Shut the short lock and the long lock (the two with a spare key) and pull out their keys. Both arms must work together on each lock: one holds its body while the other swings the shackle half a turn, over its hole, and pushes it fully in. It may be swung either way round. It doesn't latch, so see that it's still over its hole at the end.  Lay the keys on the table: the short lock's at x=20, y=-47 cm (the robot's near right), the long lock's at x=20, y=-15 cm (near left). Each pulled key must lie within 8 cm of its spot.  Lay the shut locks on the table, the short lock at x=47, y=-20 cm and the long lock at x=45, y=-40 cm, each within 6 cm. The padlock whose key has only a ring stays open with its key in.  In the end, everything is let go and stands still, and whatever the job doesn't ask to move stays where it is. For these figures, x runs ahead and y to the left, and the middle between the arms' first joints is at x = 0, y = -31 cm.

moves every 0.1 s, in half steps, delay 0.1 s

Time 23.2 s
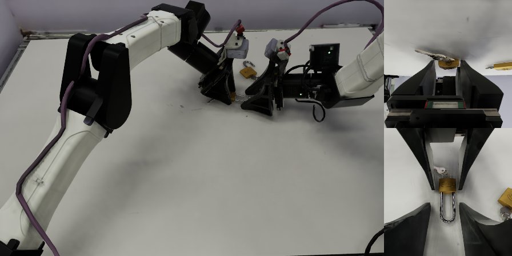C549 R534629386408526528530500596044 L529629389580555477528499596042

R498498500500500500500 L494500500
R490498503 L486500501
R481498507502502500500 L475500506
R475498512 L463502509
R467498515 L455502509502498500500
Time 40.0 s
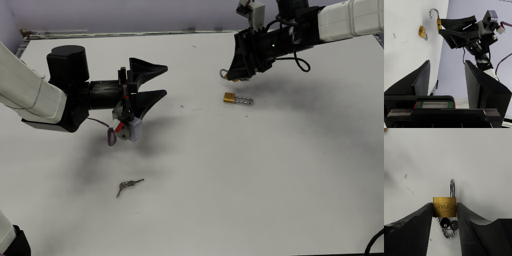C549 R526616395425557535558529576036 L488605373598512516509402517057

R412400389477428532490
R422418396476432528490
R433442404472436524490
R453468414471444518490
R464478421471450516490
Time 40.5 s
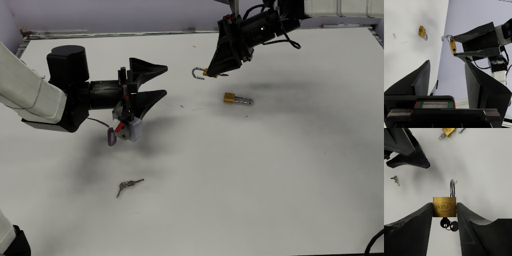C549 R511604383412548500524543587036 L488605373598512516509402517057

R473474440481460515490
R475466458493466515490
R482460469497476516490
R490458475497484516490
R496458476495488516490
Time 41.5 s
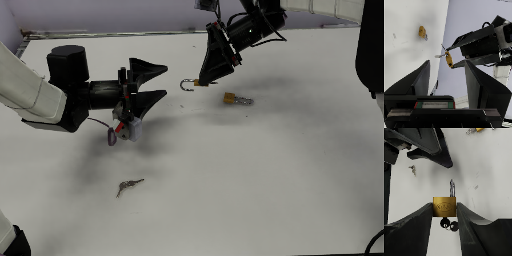C549 R505604376413545479504549587036 L488605373598512517509402517057

R499482490495498508490
R500486496
R502490498
R502494500
R502494502
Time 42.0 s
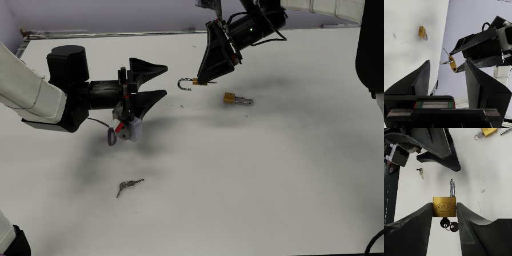C549 R505602374412540475500552585036 L488605373598512517509402517057

R500496502
R502496502
R500496502
R500496502
R500496500
R502496502
R502496502
R500496502
R500496500
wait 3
R502506500
R502508500
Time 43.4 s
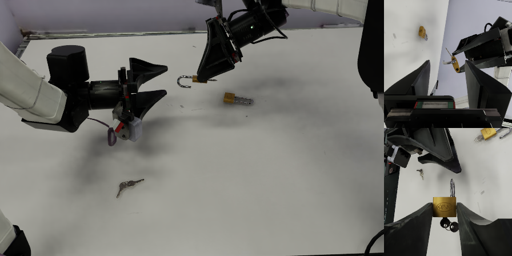C549 R504601375411540476499551586036 L488605373598512517509402517057

R500508500
R500508498 L500506498490498503500
R500508498 L504514496480496504500
R502506500 L510510495465494507500
R502506500 L516498495459494507500
R502504500 L532476499461494505500
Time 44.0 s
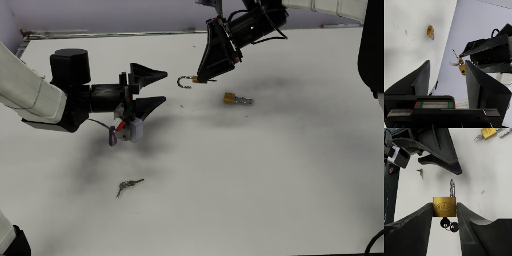C549 R504601374411540476500551586036 L488609373597516517511405529057

R500504500 L540456505468496503500
R500504500 L546460506476496502500
R500504500 L546468502480496500500
R500504500 L540478497488498499500
R500504500 L538478497494500498500
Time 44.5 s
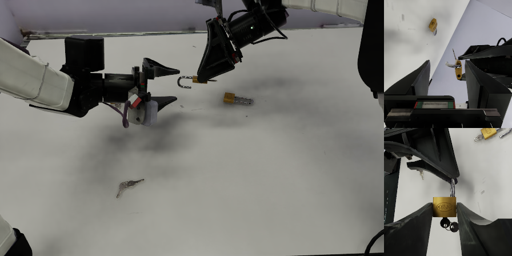C549 R504601374411540476500551586036 L495607372596522515513412547057

L526472504
L517470507
L511468511506500496500
L509468511508502497500
L511468509508502497500
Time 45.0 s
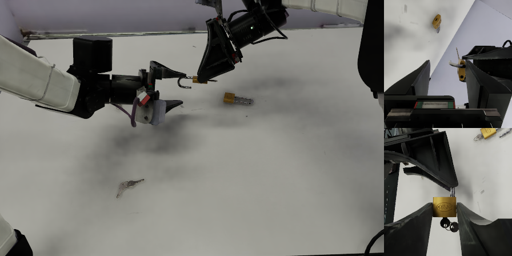C549 R505601375412540476500551586036 L498608371596524515513415551057

L511468509508502497500
L510474505508502497500
L506482502506502496500
L504486500
L502486502
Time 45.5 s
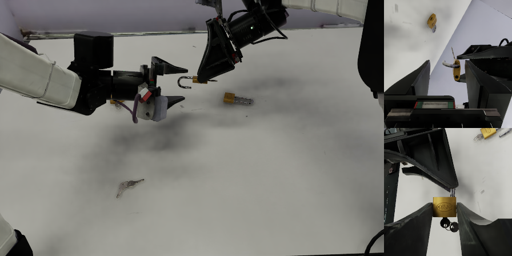C549 R505601375412540476500551586036 L499605372596523515513414550057

L502486500
L502490500
L500492500
hold
hold
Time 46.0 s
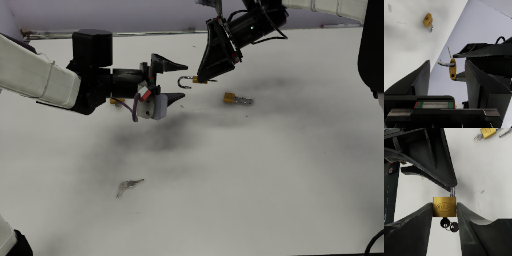C549 R505601375412540476500551586036 L499604373597521515512413547057

hold
hold
L500502498498500500460
L500502498498500500460
L500502498498500500460
L500496500502502500473
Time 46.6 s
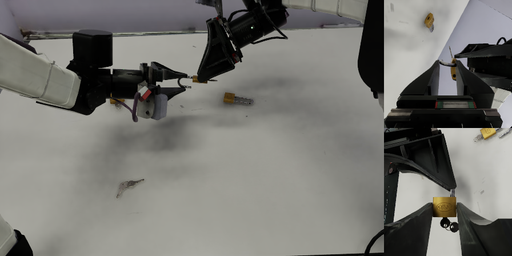C549 R505601375411540476500551586036 L499604372596522515512414549027

L500496500502502500473
L500496500502500500473
R498506506502498498490 L496504502498500502490
R493510511506498496490 L490510503492500501490
R484516523512496495490 L477516512478496502490
R475524534518494495490 L466524519466492501490
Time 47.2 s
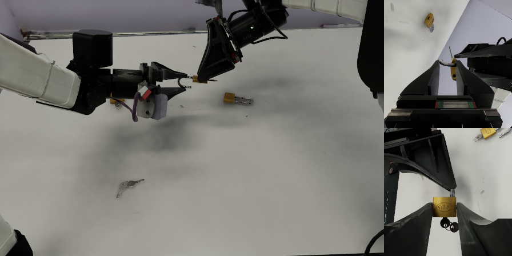C549 R504601375411540476500551586036 L499604373596522515512414549027

R466534543525492494490 L460532527454488500490
R464544547529492492490 L455540531446486498490
R468550550531492492490 L457544533442486495490
R470554550531492492490 L459546533442486493490
R470554550533492493490 L461546533442486493490
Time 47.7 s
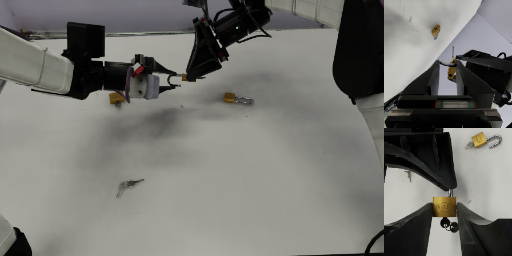C549 R498605381413543476496541591036 L492607379595526518507427568027

R470554548533492493490 L461546531441486491490
R474556546533492493490 L466546529441486489490
R474558544533490493490 L466546527441486487490
R475560542533490493490 L468548526441486487490
R477558540533492493490 L470548524441488485490
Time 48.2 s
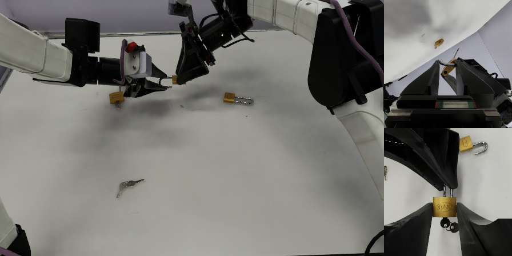C549 R491613388415548479491526596036 L486614386594528520497450587027

R479560536533492493490 L474548520441490483490
R481558537535492493490 L474546520441490481490
R481556533535492495490 L475544516445490482490
R482554527533492495490 L477544512447490482490
R488546519526492496490 L481536509457492485490
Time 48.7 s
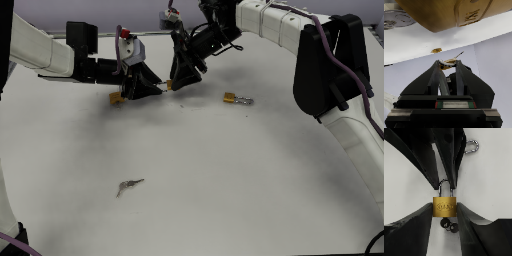C549 R488621392417552482486511598036 L482621391595527519487478597027

R493542515520494496490 L486534505463492487490
R495538512514496497490 L492532505475494492490
R495538508508498497490 L496532504482496495490
R493536508506498496490 L504530504488498495490
R491530507506500496490 L509524507492498495490
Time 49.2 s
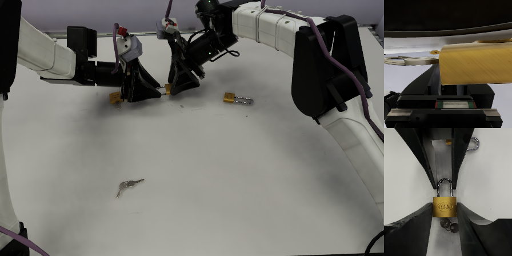C549 R487625393418554484483504598036 L481625392595526518483494598027

R490526505506500496490 L513520507494500496490
R486520505504500496490 L515516509
R482518503 L521514508494500498490
R480518500 L528514504
R480516500 L526514504
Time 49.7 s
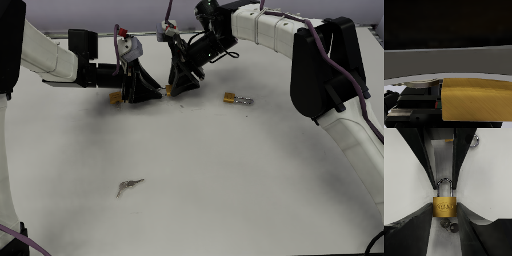C549 R487627394418555484483503598036 L482626393595525519481497598027

R480516500 L524512502
R480516500 L520514502
R480520498 L518518501
R482522499 L518518499
R482522497 L518518499
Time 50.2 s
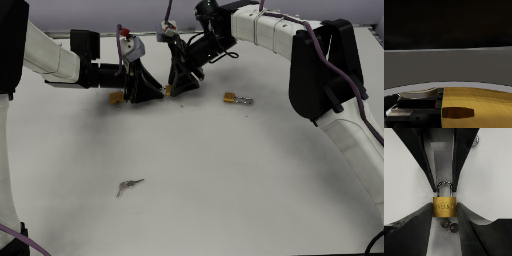C549 R487627394418555484483503599036 L483627393595525520480497598027

R482520497 L518518499
R482520497 L518518497
R482518497 L518516497
R480518496 L518514499
R480516496 L516514497
